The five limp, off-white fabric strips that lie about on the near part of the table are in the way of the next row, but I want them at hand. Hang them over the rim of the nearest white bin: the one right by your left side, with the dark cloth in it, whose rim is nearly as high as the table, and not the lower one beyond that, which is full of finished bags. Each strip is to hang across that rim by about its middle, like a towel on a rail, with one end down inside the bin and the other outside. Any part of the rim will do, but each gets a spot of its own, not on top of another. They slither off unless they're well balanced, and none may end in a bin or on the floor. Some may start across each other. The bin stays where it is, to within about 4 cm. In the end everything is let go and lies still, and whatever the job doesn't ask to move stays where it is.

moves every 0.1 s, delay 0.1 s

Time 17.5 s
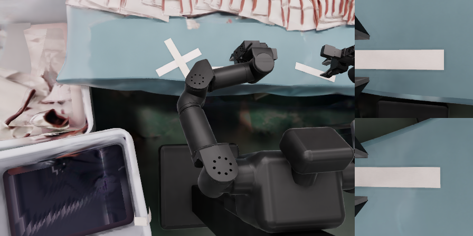C578 R723779351500600500525500597054e733701269 L608779348499600501507501400054e550716299

R496523500 L505523498
R497517500 L503518498
R500511500 L501512499
R500507500 L501507499
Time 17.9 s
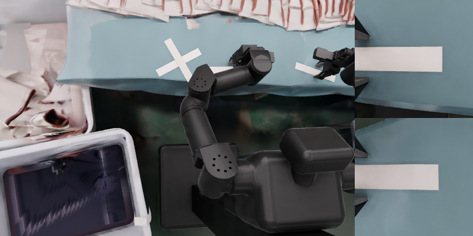C578 R722787351500600500525500597054e731705271 L610788348499600501507501400054e554720297

R500504500500501500460 L501503500500500499460
R499502500500501500460 L501501500500500499460
R500501499500501500460 L500499499500500500460
R499502498500500500467 L499500499500500500469
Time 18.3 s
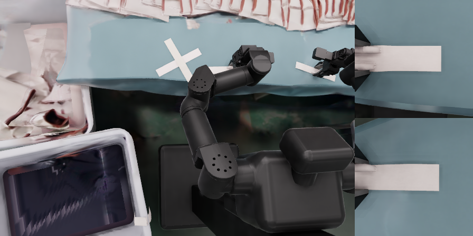C578 R722788352501600500526500597034e730705271 L610788348500600501507501400032e554721297

R499502498500500500467 L499500499500500500469
R499502498499500500467 L499501499500500500469
R500499498 L500496499
R500495498 L500492499
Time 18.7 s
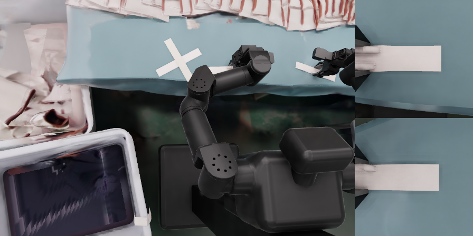C578 R722788352501600500526500597034e730705271 L610788347500600501507501400032e553721297

R500492499 L498481499
R501489501 L496473498
R501492502 L491467497
R501495502 L487465494
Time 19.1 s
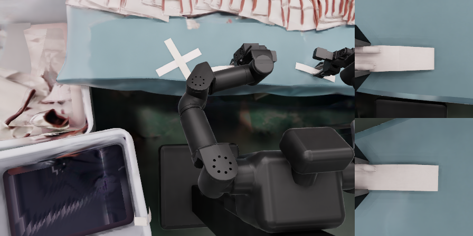C578 R721786351501600499526501597034e731705271 L609780346500600500507500400032e550717299

R501496502 L489473495
R501496502 L492482497
R502497502 L496492498e494489504
R502497502 L498497500e498492503
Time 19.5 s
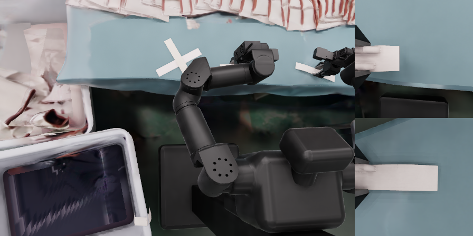C578 R721786351501600499526501597034e731704271 L605770344500600500507500400032e545711301

R501497502
R501498501
hold
hold
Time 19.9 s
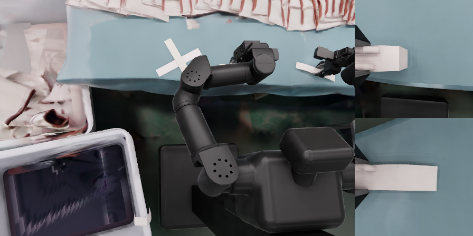C578 R722785351501600499526500597034e731704271 L605770344500600501507501400032e544710301

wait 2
R494500501 L494500496500502500490
R488500501501499500490 L487500492500503500490
R474501502500496501490 L472501484500506500490
R466501502500495501490 L462501476499510500490
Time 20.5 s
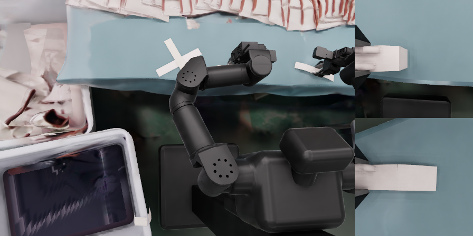C578 R719784352501600500525500597034e731705271 L600770342500600501504501400032e538709300

R454501502500494500490 L451502468499511500490
R448501502500494500490 L446502464500512500490
R443501501500493501490 L443503461500511500490e437489461
R445501501500493501490 L444503460499509500490e441486455
